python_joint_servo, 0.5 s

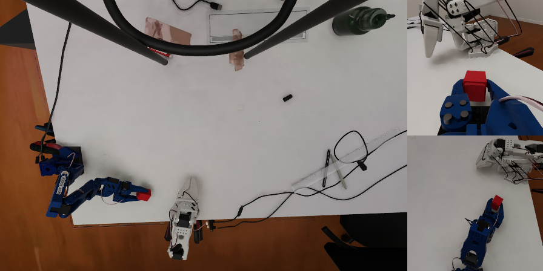R joints 27 23 61 -64 85, 237 -114 41, 83 -43 -35, -50 -86 -13, 31. Camera 448 292 767, 0 -25 -97, 100 0 0
arm.servo_j([0.477, 0.405, 1.071, -1.124, 1.477])
arm.gripper.move(0.031)

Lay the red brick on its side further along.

arm.servo_j([0.506, 0.757, 0.923, -1.473, 1.579])
arm.gripper.move(0.000)
